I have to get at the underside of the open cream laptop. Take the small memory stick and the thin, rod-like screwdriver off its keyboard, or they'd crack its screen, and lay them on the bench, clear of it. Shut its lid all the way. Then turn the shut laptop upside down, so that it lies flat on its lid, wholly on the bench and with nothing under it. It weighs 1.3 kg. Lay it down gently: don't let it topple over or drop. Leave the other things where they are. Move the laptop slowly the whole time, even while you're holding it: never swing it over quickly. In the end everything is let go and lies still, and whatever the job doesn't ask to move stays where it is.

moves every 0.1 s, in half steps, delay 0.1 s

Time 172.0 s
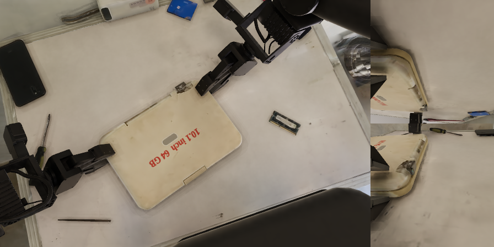C574 R511683322433560456550580533036e592607302 L458683286567559545549419533036e405622187

R492496492 L507498506
R492496492 L505496505
R491494494 L505494503
R490492491 L507494504
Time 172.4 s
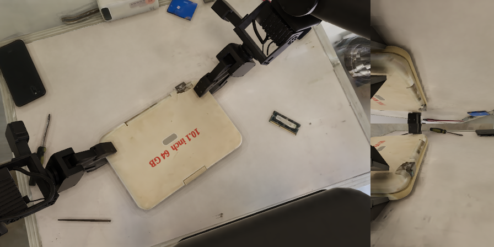C574 R510683321433560456550580533036e592607302 L458683287567559545549420533036e405623188

R490490491 L509492506
R488488491 L509490506
R486484491 L511488507
R486482489 L511486507
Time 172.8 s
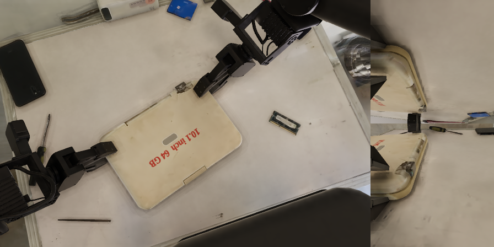C574 R510683321434561457551579534037e593606302 L459683287566561544550421534038e405623188

R484480488497498505500 L513482507
R482478488497498505500 L513480507
R481474485502498509500 L515476506509502498500
R481470483507498514500 L518474504514502501500
